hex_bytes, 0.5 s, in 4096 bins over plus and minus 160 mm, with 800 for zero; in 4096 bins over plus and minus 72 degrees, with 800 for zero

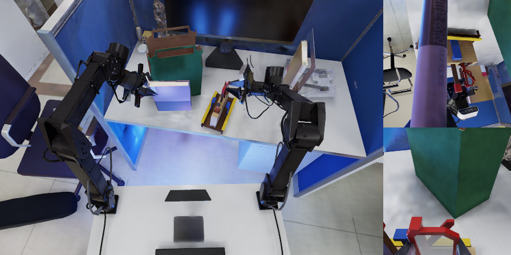R 169 704 613, -88 30 37, 39 2 92, 35. L -123 627 518, 71 69 13, 0 -19 98, 19. Camera 858, 1 86 50, 100 -1 0

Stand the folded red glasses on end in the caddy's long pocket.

74480183C7FE802800FE5800800800800800800FFF
